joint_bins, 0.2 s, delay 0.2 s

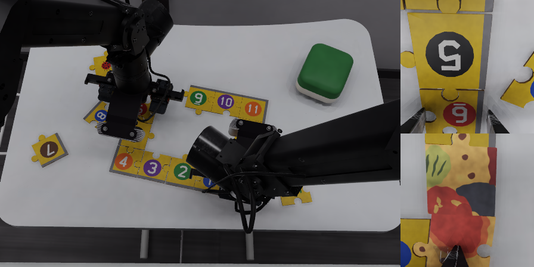R joints 57 111 47 -17 17 65, 213 -72 14, 29 -3 -96, -20 -98 -3, 0. L joints -28 130 85 -43 -2 164, 363 114 18, 0 1 -100, 21 98 1, 51. Camera -12 10 711, 42 -2 -91, 0 -100 2

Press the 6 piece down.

128 128 128 128 128 128 0 127 131 127 132 127 128 0
